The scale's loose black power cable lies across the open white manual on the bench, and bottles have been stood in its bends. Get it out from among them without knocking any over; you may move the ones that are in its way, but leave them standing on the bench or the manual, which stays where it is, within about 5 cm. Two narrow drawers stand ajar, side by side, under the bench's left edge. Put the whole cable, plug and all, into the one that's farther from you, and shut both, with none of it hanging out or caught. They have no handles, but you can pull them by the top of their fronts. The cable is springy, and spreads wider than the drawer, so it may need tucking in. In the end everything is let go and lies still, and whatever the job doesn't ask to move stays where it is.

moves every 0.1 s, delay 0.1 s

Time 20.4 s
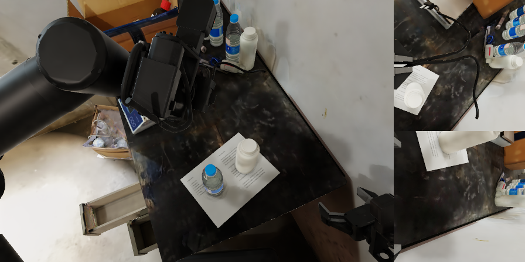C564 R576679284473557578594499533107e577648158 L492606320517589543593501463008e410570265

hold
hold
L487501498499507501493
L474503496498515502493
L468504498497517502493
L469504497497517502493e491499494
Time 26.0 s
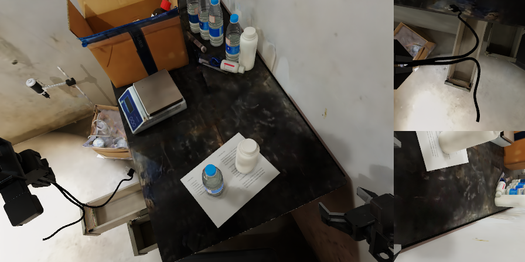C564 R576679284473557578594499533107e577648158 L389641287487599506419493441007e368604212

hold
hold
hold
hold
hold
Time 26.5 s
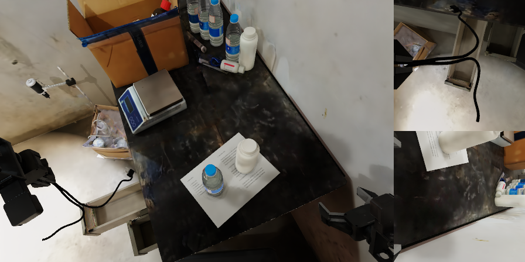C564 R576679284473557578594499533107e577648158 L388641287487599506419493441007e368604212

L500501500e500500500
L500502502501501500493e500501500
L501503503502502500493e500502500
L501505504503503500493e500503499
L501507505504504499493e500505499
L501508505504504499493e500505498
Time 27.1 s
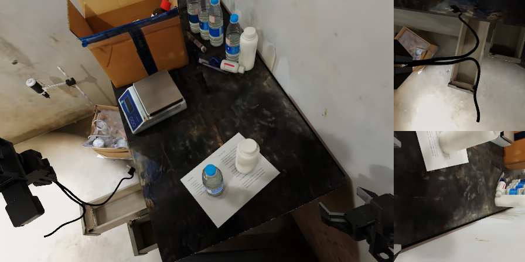C564 R576679284473557578594499533107e577648158 L389643289488599512417496445007e368605211

L500509505505504500493e500505497
L498510504505505500493e500505495
L498511502504506499493e500504494
L495512501504505500493e500504492
L492512499504505501493e500504490
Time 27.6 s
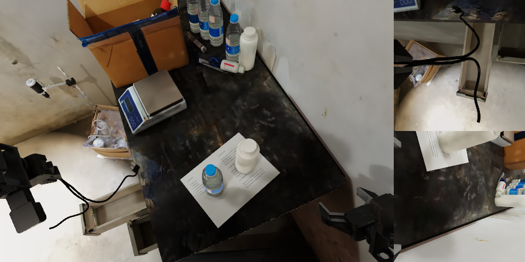C564 R576679284473557578594499533107e577648158 L387648292490597522412501453007e368608209

L491511496504505501493e500502489
L489510494503504501493e500501488
L488510491502504502493e501499488
L486508490501505503493e501497488
L486507488500505504493e501494489
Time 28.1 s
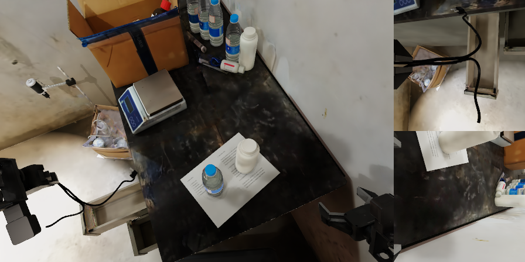C564 R576679284473557578594499533107e577648158 L382653289489595529408501462007e368608203

L485506488500504504493e501493489
L485505487499504504493e501492490
L486503487498505504493e501491492
L487502488498504505493e501491493
L488502489498503504493e501491494
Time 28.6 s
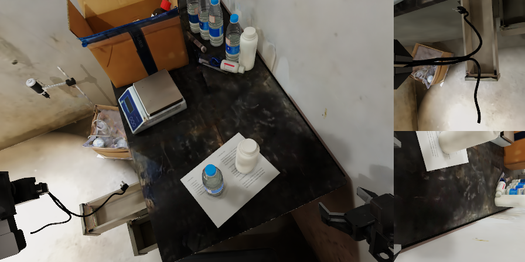C564 R576679284473557578594499533107e577648158 L375654284485595529405494469007e369605199

L491501490498504503493e501492495
L492500492498503503493e501493497
L494500494498502503493e501495498
L497500497e500497499
Le500499499
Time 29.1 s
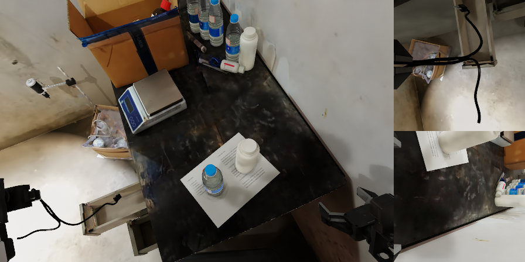C564 R576679284473557578594499533107e577648158 L371655280481594527404488475007e369602197

hold
hold
hold
hold
L502515502
L505529505501501500493
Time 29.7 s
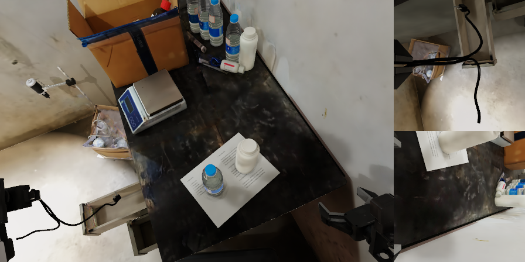C564 R576679284473557578594499533107e577648158 L371657281480594527404488474007e369602197

L509535505500503500493
L507523502
L507523503500502500493
L507531506
L510536505500502500493
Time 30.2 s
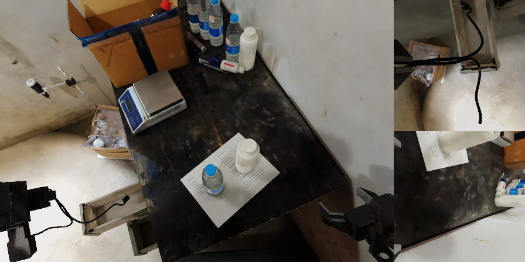C564 R576679284473557578594499533107e577648158 L373672284481594529404487477007e369603198

L508524502
L510522506499502499493
L512527513501502499493
L514532514501502499493
L510521507
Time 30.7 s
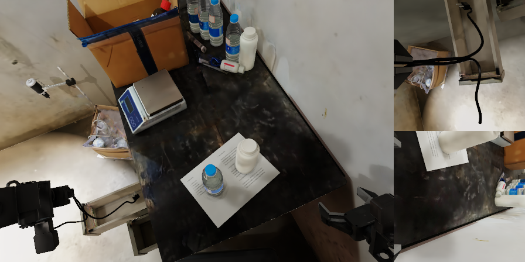C564 R576679284473557578594499533107e577648158 L378685289482593531403488479007e368606203

L514519509499501499493
L517523514500501498493
L521528515
L513518508
L516518506500500498493
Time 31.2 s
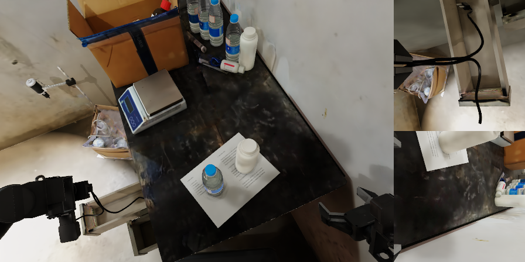C564 R576679284473557578594499533107e577648158 L386695294485594531402491481007e369610211

L521522508
L526527508499500497493
L518518505
L512521500499495498493
L513529498499490497493
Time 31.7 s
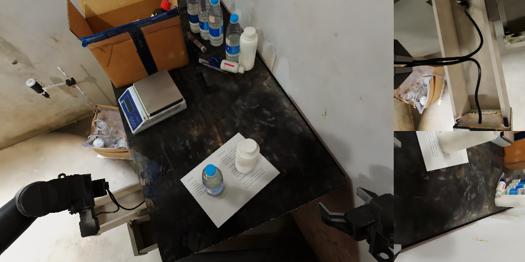C564 R576679284473557578594499533107e577648158 L395705298487594532403495477007e370614218

L514530495498492497493
L508530492498490497493
L504533489499486496493
L502530488498489497493
L499524488496488496493
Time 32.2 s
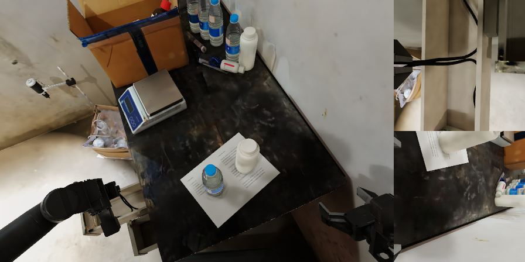C564 R576679284473557578594499533107e577648158 L398721295487595527409500458007e371619221

L496521491494484495493
L492521490493482496493
L491520491493483496493
L489520488493483495493
L488520487494483495493
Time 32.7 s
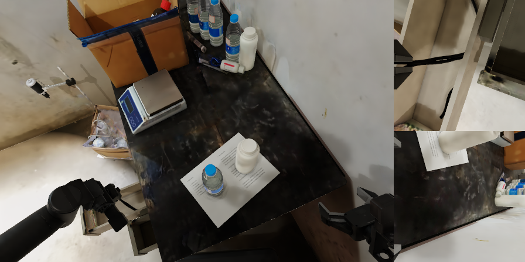C564 R576679284473557578594499533107e577648158 L394730291490599512427501431007e372622224

L487518486494483494493
L487517485494483493493
L485516486495483493493
L485516485495483493493
L486516485495483493493
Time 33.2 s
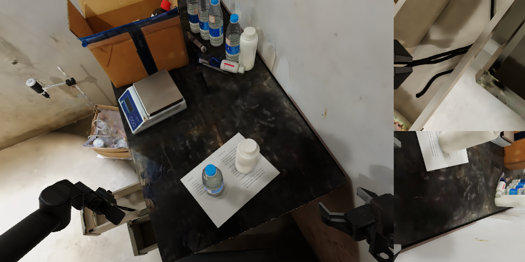C564 R576679284473557578594499533107e577648158 L387738285501600502454502411007e373625224

L487517485495484492493
L489517486496485492493
L490515488497488493493
L494513490497491494493
L497508494498495497493
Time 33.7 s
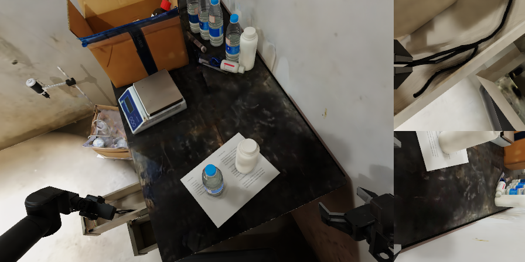C564 R576679284473557578594499533107e577648158 L381745280514599498478501402007e374628225

L499507495499496498493
L500507495499495497493
L499507494498496497493
L500506494499497497493
L500506495499496497493
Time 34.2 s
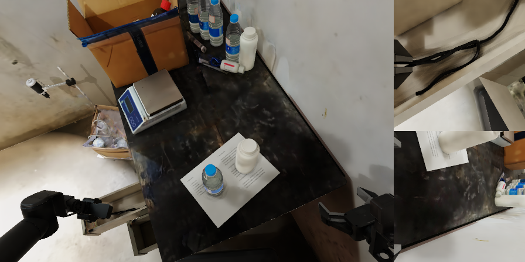C564 R576679284473557578594499533107e577648158 L379747279519598499486501401007e375630225

L500506495499496497493
L500505496499497497493
L501504496499498498493
L502503498
L503502499
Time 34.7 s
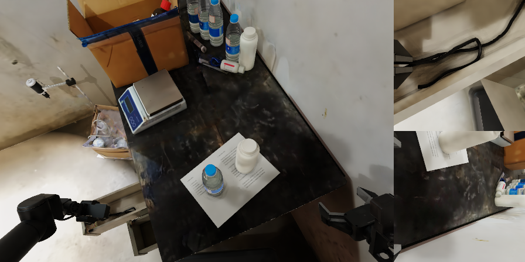C564 R576679284473557578594499533107e577648158 L378749278522598499491501400007e375631226

L503501499
L503501499
L503501499
L502501499
L502500499
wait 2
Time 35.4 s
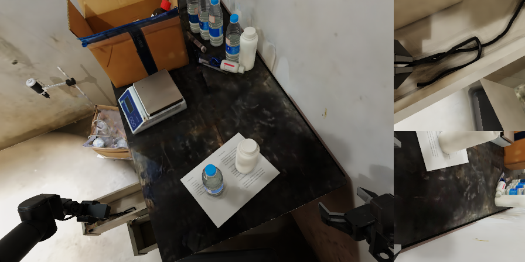C564 R576679284473557578594499533107e577648158 L379749278522598499491500400007e375631226

hold
hold
L500500499500500500517
L500500500500500500517
L499500500500500500513
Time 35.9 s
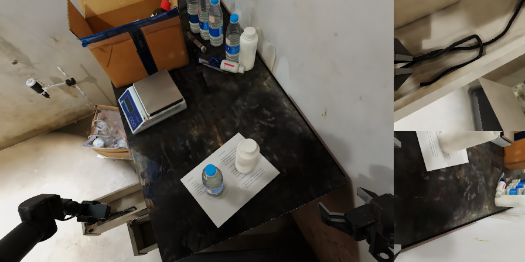C564 R576679284473557578594499533107e577648158 L379749277522597498491500400019e375631225

hold
L498500501
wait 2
L498480501
L496461501
L494450504
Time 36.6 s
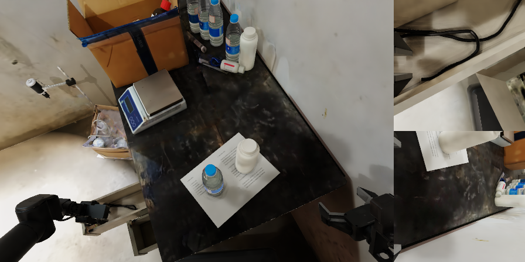C564 R576679284473557578594499533107e577648158 L378742276522597497491499400023e373627222

L497451504
L497451505
L497451504
L498470504
L500490503
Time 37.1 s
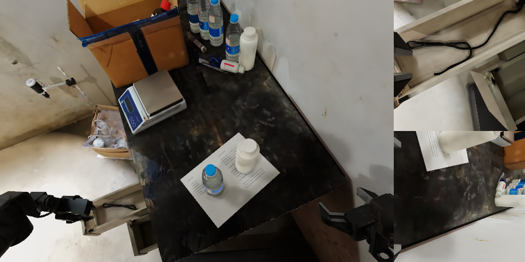C564 R576679284473557578594499533107e577648158 L376721277522597498491500400023e369616213

L502499501
hold
hold
L490503490500496502520
L480507479500492505520
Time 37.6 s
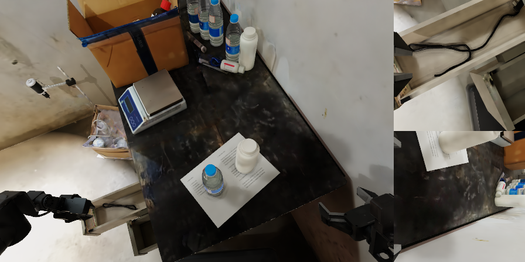C564 R576679284473557578594499533107e577648158 L375720277521598500493501400029e369614211

L475510471498491506513
L486507481498495503500
L486507481499494503521
L481509477500491505520
L477511470499490506513
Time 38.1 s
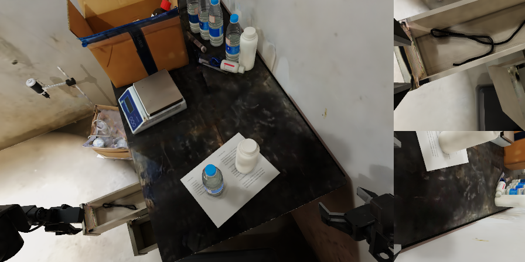C564 R576679284473557578594499533107e577648158 L364724266512599502508500400058e368611206

L487508481499495503500
L493516483499494501514
L494525482500489500514
L494528476499489499509
L502529483500490497508
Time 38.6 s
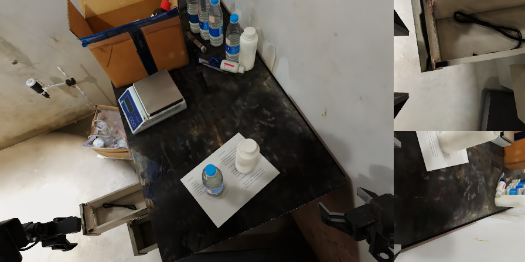C564 R576679284473557578594499533107e577648158 L359733257510599504524501403073e369612205

L512532489500490496506
L514527493500493496505
L520513500500496495500
L527503508502498494500
L525501510502500495500
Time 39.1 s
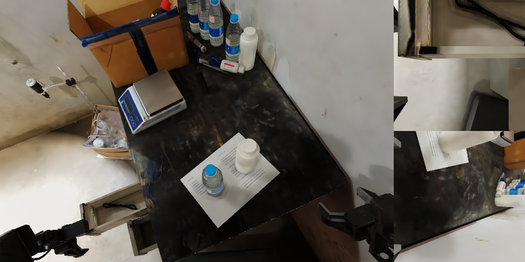C564 R576679284473557578594499533107e577648158 L367742256517598507536500407079e369616208

L529501512503500493500
L533500514504500492500
L539500516504501491500
L527500510502501493500
L526500510502500493500
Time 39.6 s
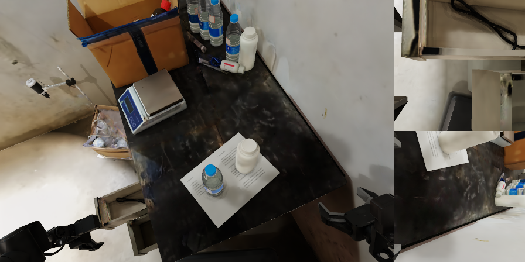C564 R576679284473557578594499533107e577648158 L381743262529595512536500407080e369618210

L530500512503499492500
L537500516504500491500
L526500510503501494500
L525499510503501494500
L530499512503500492500
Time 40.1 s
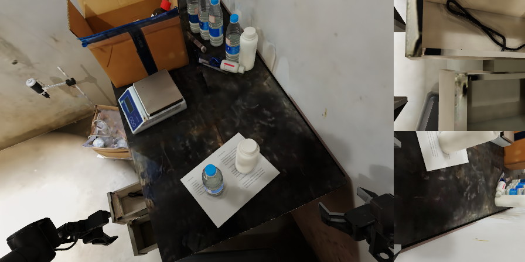C564 R576679284473557578594499533107e577648158 L393743267539590516538500407080e370622213

L536499515504500491500
L535500515504500492500
L535500514503500493500
L524499509502501495500
L527498510502501494500
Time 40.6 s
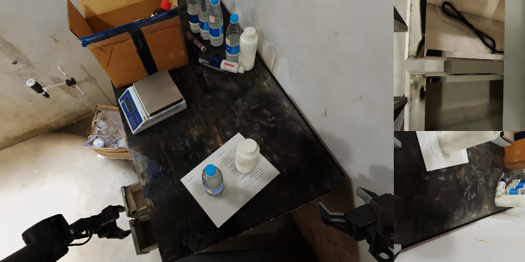C564 R576679284473557578594499533107e577648158 L409743273550584521538500408080e372626216

L532499513503500493500
L527499511503501494500
L525498510502501496500
L525499511501499497500
L533498513501500497500
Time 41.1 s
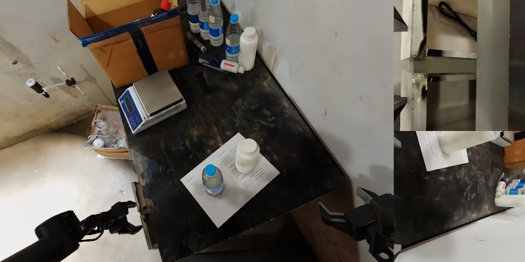C564 R576679284473557578594499533107e577648158 L419743277555580523539500408081e373629220

L535497514502501497500
L533496514502501497500
L532497513
L522497509
L511497504
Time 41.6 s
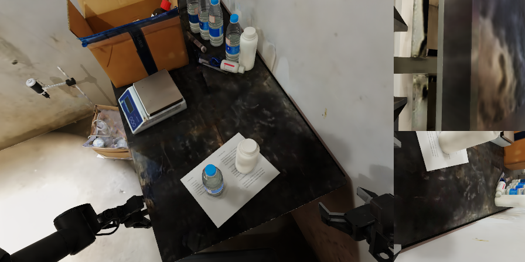C564 R576679284473557578594499533107e577648158 L433743283557578524539500408081e375631222

L492491497
L480485491
L471486489
L469479487
L466472485
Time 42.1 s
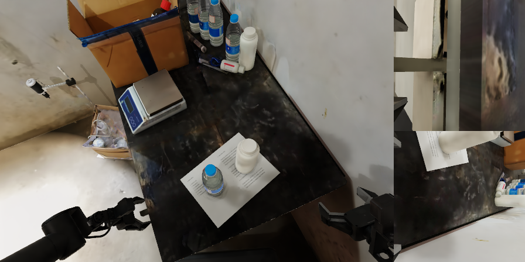C564 R576679284473557578594499533107e577648158 L423736278558578524538500408081e372625217

L469462489
L477456492
L483452496
L485451496
L492470499
